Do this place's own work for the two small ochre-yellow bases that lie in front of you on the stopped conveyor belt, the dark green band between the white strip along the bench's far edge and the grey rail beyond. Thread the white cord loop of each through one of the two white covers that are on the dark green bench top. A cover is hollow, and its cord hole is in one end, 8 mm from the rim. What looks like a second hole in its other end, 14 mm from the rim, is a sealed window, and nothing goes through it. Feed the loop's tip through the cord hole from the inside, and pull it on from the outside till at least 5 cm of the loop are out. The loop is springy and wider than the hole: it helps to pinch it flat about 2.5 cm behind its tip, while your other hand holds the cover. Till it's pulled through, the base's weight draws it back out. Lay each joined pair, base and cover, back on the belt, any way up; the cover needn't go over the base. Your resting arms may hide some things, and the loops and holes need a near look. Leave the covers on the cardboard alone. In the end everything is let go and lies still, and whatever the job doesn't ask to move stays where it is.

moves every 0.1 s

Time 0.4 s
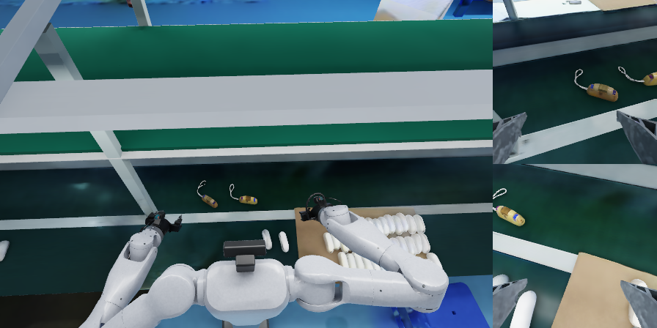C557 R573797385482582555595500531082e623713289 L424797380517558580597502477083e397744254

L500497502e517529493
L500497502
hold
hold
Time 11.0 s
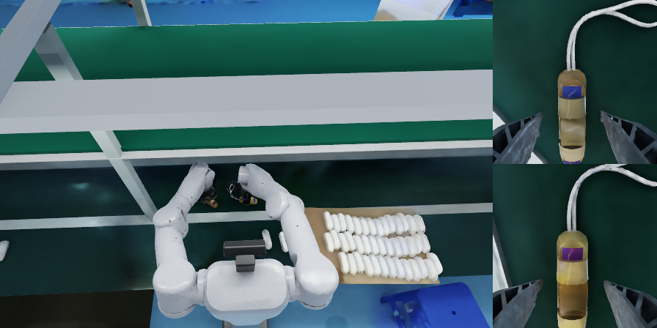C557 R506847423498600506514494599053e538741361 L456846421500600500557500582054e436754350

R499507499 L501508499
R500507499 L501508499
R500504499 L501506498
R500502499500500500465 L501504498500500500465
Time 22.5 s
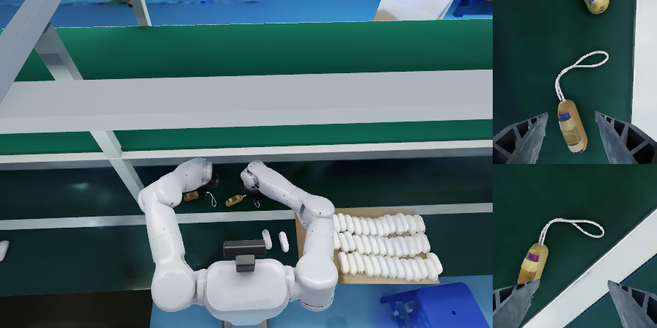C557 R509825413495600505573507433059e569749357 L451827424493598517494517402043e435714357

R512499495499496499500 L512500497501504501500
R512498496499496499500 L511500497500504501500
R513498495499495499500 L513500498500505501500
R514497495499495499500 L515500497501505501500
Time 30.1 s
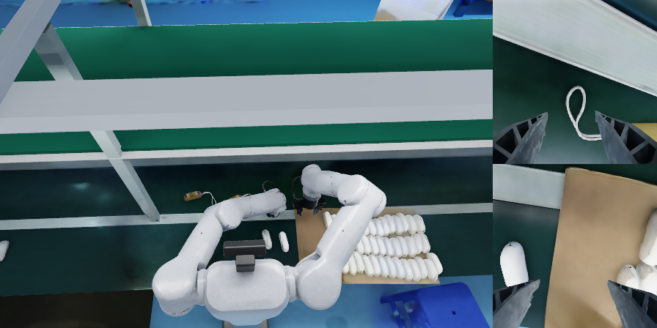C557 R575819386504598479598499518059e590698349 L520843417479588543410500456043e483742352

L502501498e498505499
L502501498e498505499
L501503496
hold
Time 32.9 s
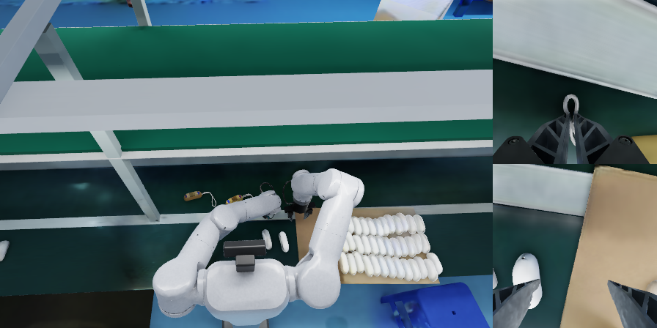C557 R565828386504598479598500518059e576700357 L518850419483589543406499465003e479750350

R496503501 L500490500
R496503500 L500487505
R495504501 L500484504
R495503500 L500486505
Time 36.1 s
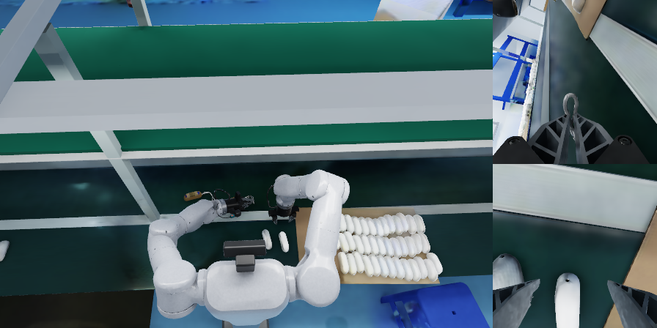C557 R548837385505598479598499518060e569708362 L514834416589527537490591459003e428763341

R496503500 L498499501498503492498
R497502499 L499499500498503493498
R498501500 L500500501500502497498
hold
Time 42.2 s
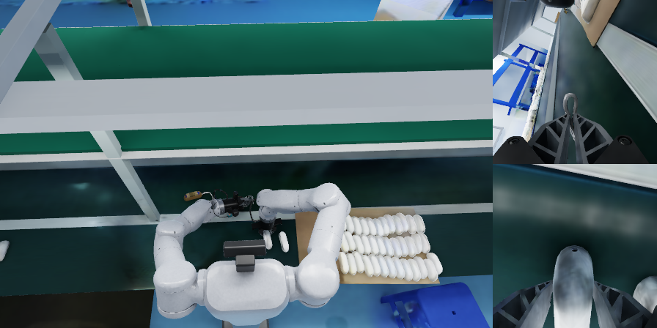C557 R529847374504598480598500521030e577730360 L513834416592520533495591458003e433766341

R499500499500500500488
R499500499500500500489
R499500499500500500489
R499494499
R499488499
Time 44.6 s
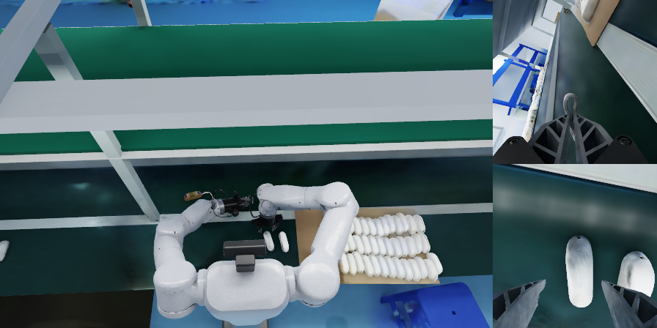C557 R529835373504598480598500521052e583725358 L513834416592520533495591458003e433766341

R500500500500500500507
hold
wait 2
R502505497500499500500
R504510495500497500500
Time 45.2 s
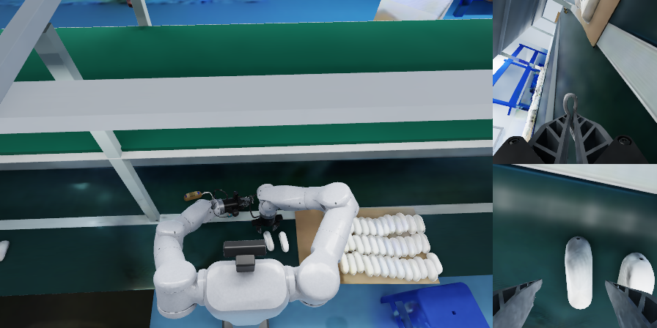C557 R529836373505598480597500523055e583725358 L513834416592520533495591458003e433766341

R505513493499497500500
R504509494
R503510497500498500500
R502513499e501513498
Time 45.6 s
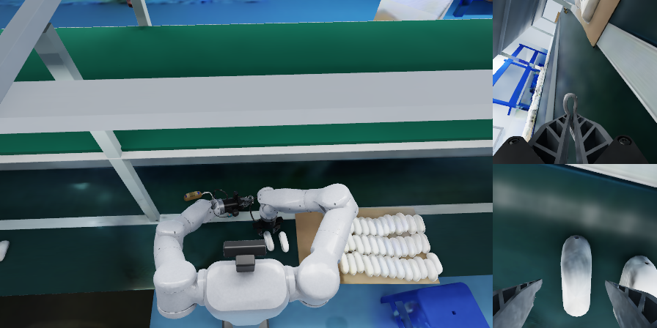C557 R530840372505598481597500526055e583728358 L513834416592520533495591458003e433766341

R503516497499498500500e500515498
R502510497
R501509498
R499512500
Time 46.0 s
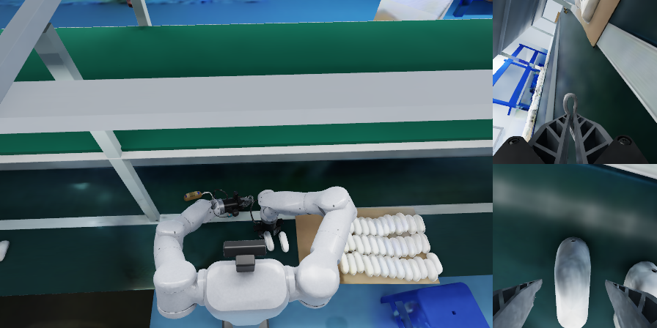C557 R531844371505598480596501527055e583732357 L513834416592520533495591458003e433766341

R499515500
R500510499
R500504499500499499460
R500501500500499499460
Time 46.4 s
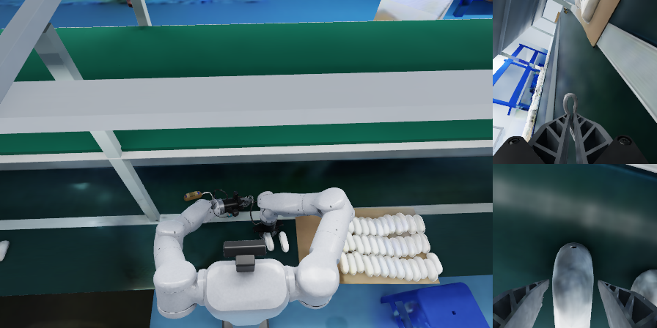C557 R530847371506598480596500528036e582734358 L513834416592520533495591458003e433766341

R500501500500500500474
R501501500500500500487
R501501500500500500487
R501501500500500500487
R501495500
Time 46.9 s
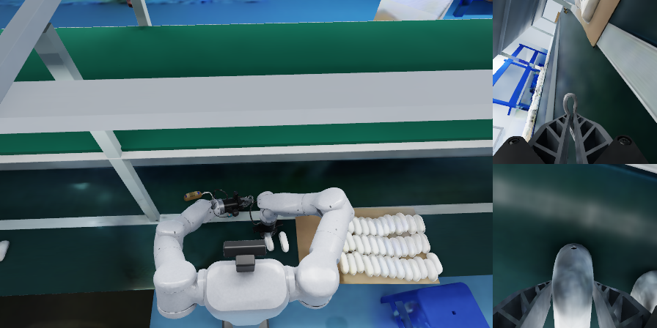C557 R530847371506598480596500528030e582733358 L513834416592520533495591458003e433766341

R501488500
R500484501
R499483502
R498488501
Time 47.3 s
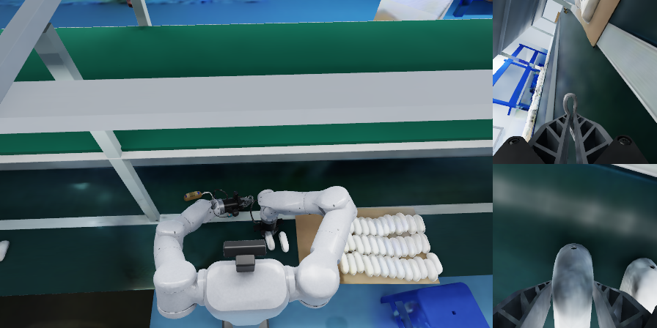C557 R531842371506598480596500528030e583730357 L513834416592520533495591458003e433766341

R498488501
R499486501
R499483502
R498483502e507495497
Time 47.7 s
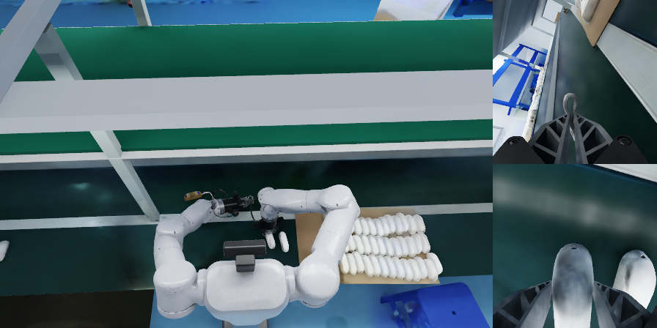C557 R531837371506598480596500528030e585728357 L513834416592520533495591458003e433766341

R498488501e506499497
R498495500
R499499499
R498499499
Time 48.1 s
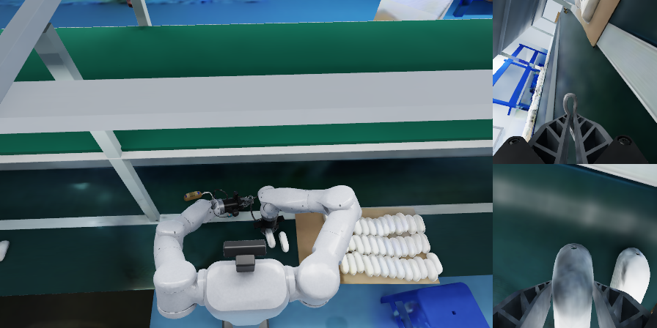C557 R531835371506598480596500528030e586728356 L513834416592520533495591458003e433766341

R498499500
R498499500
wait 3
R499496504502494505490
R498493509504488510490
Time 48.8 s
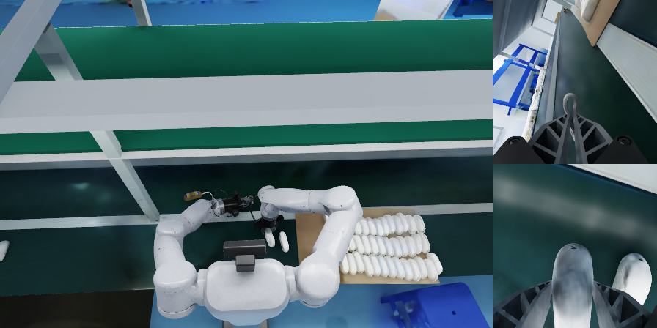C557 R530835372502598482594504535030e588728355 L513834416592520533495591458003e433766341

R499491511505488511490
R500491512505488511490
R500492511505488511490
R500492511505488510490
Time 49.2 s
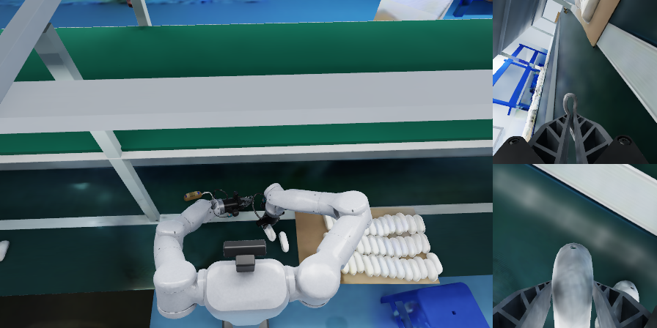C557 R529831377489599489583515553030e595727351 L513834416592520533495591458003e433766341

R500492510506488510490e512492491
R501493511507488510490e510488492
R503492513508487509490
R502492514508487509490
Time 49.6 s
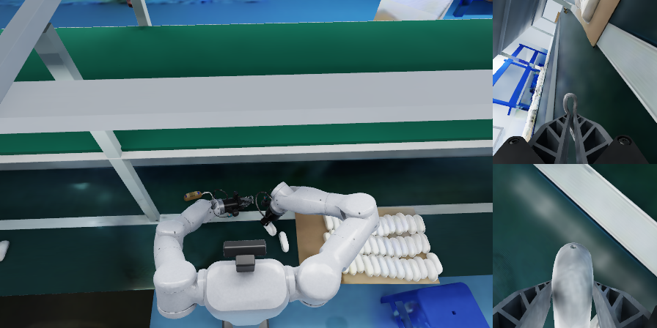C557 R528828382476597495568520571030e599725347 L513834416592520533495591458003e433766341

R502493513508488509490
R504494513509489509490
R505495514510489509490e507489494
R505495514510488508490e505490495
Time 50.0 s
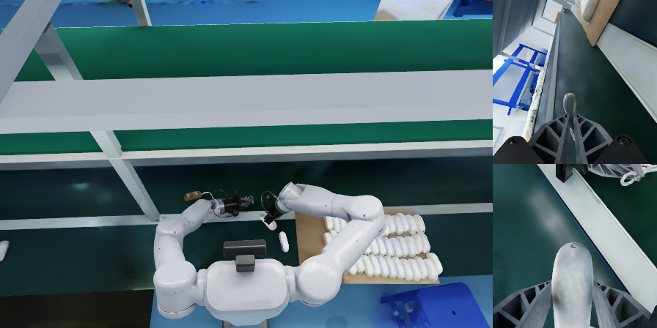C557 R528826386463593502550518584030e603723344 L513834416592520533495591458003e433766341

R506494516511488507490
R505495516511489507490
R506497514511489507490
R506497514512489507490
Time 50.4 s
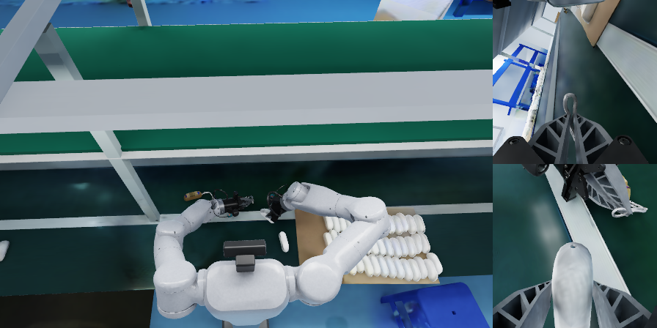C557 R528823392451587509532508594030e605722342 L513834416592520533495591458003e433766341

R507498515512490506490
R507499514512490506490
R507500513513490506490
R507502513513490506490
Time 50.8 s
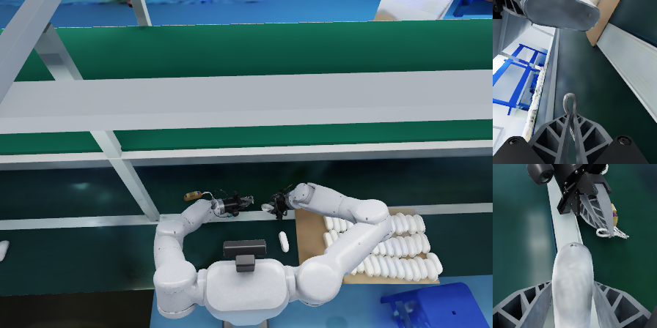C557 R529822398440579517516491598030e606723341 L513834416592520533495591458003e433766341

R505503513513490505490
R504504513513491505490
R501505512514491505490
R500507512514491504490
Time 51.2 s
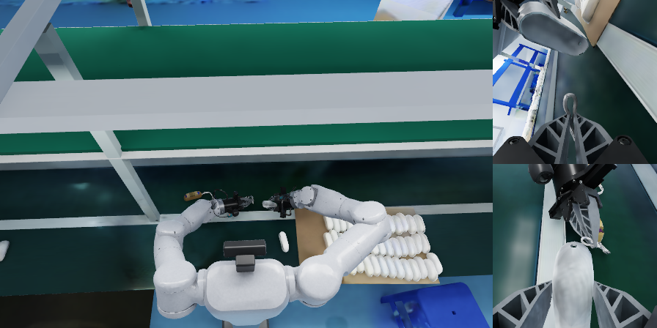C557 R530823404431569523504471596030e606727341 L513834416592520533495591458003e433766341

R498508511514491504490
R496509511515492504490
R495509509515492504490
R494509508514493504490
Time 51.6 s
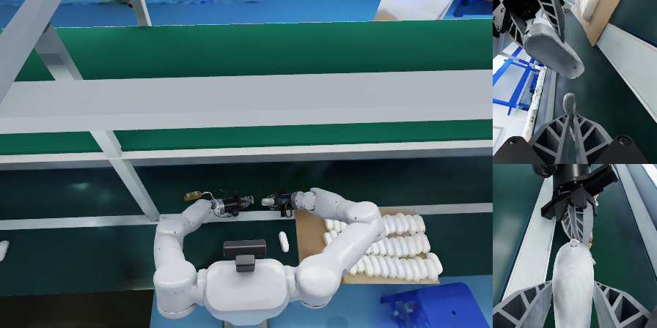C557 R528825409424558529495451587030e603731343 L513834416592520533495591458003e433766341

R496507505509496502490
R496507503508496501490
R494505506511495502490
R495506505510496502490
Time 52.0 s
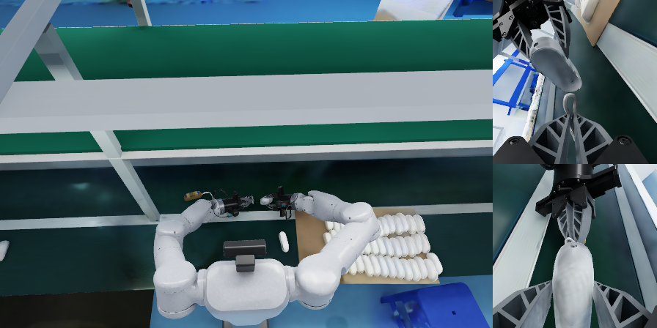C557 R526827411420551532492438578030e601736344 L513834416592520533495591458003e433766341

R495507503509496502490
R495506503509496502490
R495506503508497502490
R495505503507498502490
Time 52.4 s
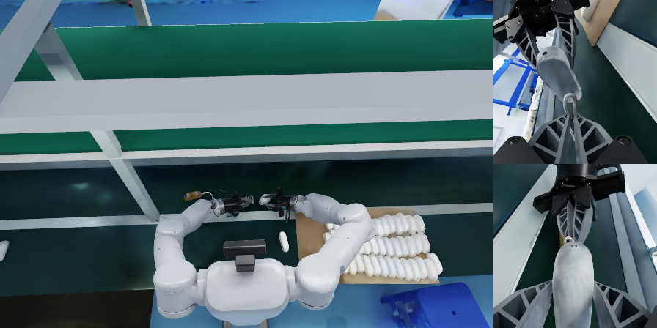C557 R525829413417544535491428569030e598740345 L513834416592520533495591458003e433766341

R496505502507498501490
R496505501506498501490
R496504502506498501490
R496504502506498501490
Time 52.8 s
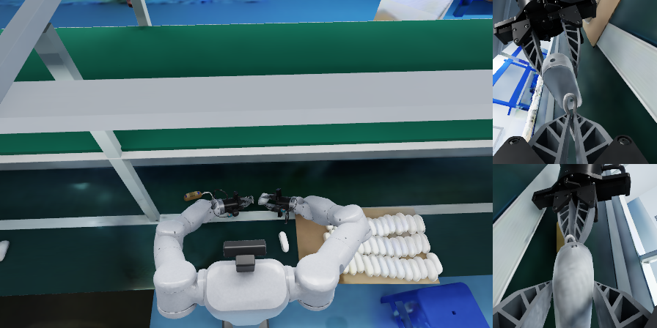C557 R523830414416539537491422561030e596743346 L513834416592520533495591458003e433766341

R496503501505498501490
R497504501505498501490
R498502501503499500490
R497503501503499500490
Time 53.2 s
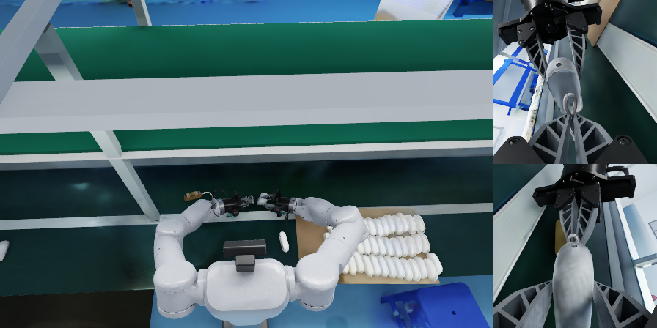C557 R522831414415536538490418556030e595746346 L513834416592520533495591458003e433766341

R496502502505499501490
R497504501505499501490
R497504501505498500490
R497504502505498500490
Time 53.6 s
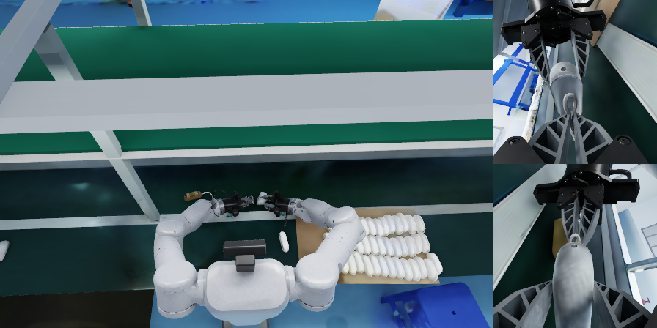C557 R521832415414532539490414550030e593748346 L513834416592520533495591458003e433766341

R496503502505499501490
R496503501504499501490
R498502500
hold
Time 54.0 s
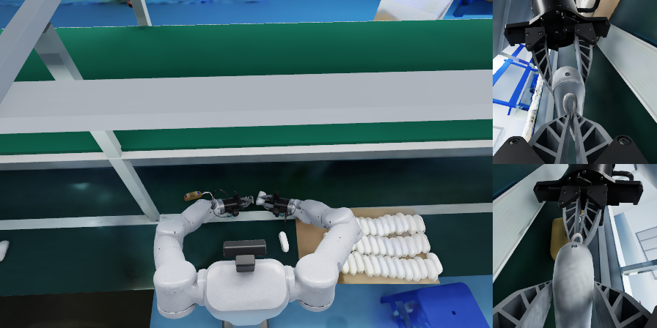C557 R520833415413529539491412546030e591750347 L513834416592520533495591458003e433766341

hold
hold
L503502504
L507504507
L512504505
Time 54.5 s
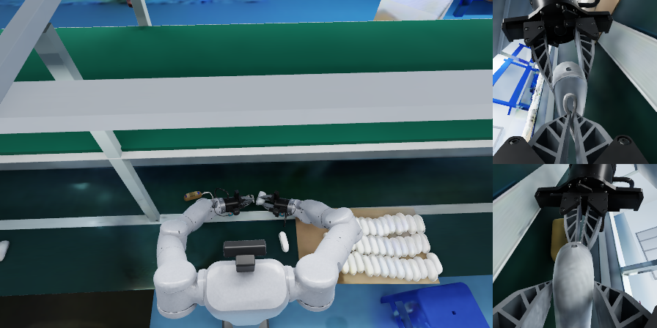C557 R520833415413529539491412546030e591750347 L515835418592520534495591458003e436767342

L513504503
L510500497
L508496493
L503495492
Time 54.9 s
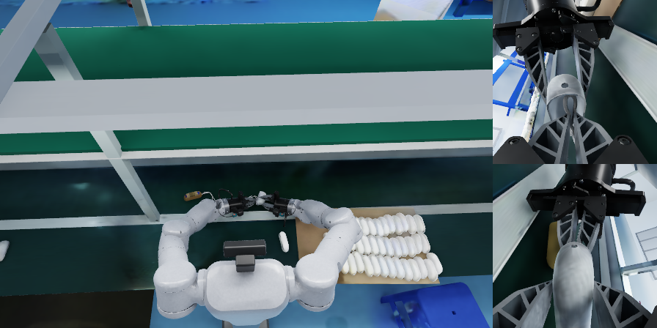C557 R520833415413529539491412546030e591750347 L519835416592520533495590458003e437767341

L500494494
L498495495
L498495495
L499495496
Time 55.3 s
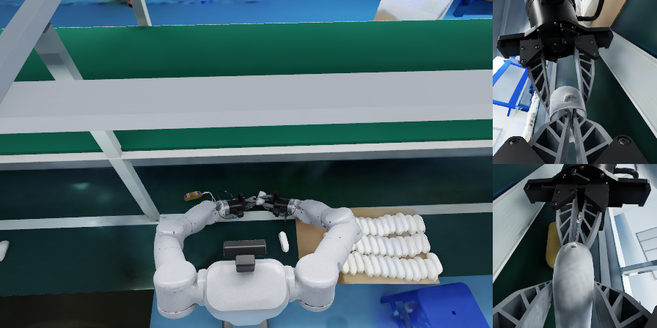C557 R520833415413529539491412546030e591750347 L519833413592520533495590458003e433766341

L499496496
L499497497
L499497496
L499497495
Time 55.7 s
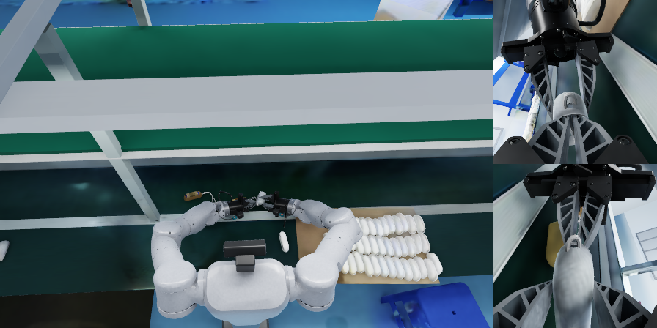C557 R520833415413529539491412546030e591750347 L519832412592520534496591458003e430765340

L500497495
L500499497
hold
hold
